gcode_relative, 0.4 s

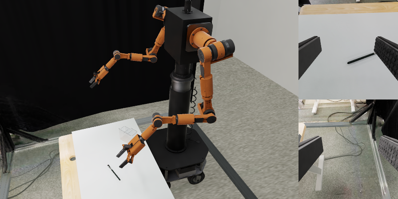R 612 -404 228, 74 -1 -67, 0 -100 0, 73. L 538 400 162, 72 2 -70, 1 -100 -2, 72. Base. Camera 642 1321 1218, -24 -79 -56, -96 30 0

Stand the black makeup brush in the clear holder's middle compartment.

M100 (base) 18.8 -7.2 0.0
